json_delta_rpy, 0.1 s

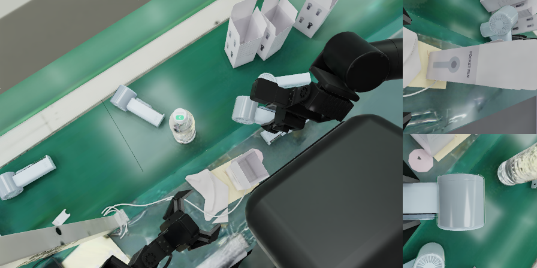R 240 -173 134, 25 21 -94, 65 -76 1, 43. L 149 94 125, 7 -82 -57, -100 -9 0, 98. Camera 173 91 950, 16 -11 -98, -58 -82 0

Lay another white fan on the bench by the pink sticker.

{"right": {"position": {"x": -13.9, "y": -5.6, "z": -1.7}, "rotation": {"roll": -0.5, "pitch": 0.2, "yaw": 2.2}, "grip": 0.00}}
